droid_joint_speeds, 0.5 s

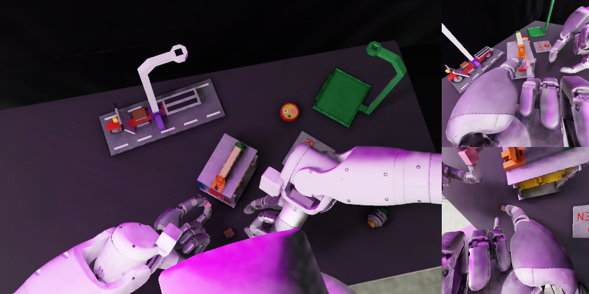R joints 93 -49 -28 110 126 -59 -1, 285 -51 106, 28 73 -63, 96 -21 18, 27, tips -49 -75 200, -46 -110 199, -28 -77 98, -6 -78 91, 12 -85 82. L joints 70 -64 -8 124 75 -36 0, 333 33 144, 59 -81 -9, -56 -32 -77, 12, tips -43 87 192, -43 106 193, -26 79 99, -6 81 93, 13 87 83. Camera 172 34 1059, 29 -6 -96, -21 -98 0

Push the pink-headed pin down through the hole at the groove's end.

[0.19, 0.08, -0.23, 0.00, -0.01, 0.11, -0.15, 0.68, 0.000, 0.000, 0.000, 0.000, 0.000, 0.000, 0.000, 0.000, 0.000, 0.000, 0.000, 0.000, 0.000, 0.000, 0.000, -0.07, 0.14, 0.26, -0.32, 1.40, -0.07, -0.21, 1.00, 0.000, 0.000, 0.000, 0.000, 0.000, 0.000, 0.000, 0.000, 0.000, 0.000, 0.000, 0.000, 0.000, 0.000, 0.000]
